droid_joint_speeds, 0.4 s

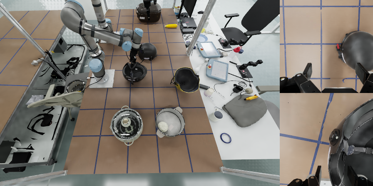R joints 94 -95 122 -101 -103 -10, 328 -271 144, -28 -24 -93, 29 -95 15, 54. L joints -96 -90 -92 -78 90 -6, 521 187 344, 16 -1 -99, 1 -100 1, 87. Camera 417 -1118 993, -1 49 -87, 100 -1 -1

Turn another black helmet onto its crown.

[0.08, 0.01, -0.21, 0.21, 0.02, 0.08, 0.38, 0.00, 0.00, 0.00, 0.00, 0.00, 0.00, 0.00]
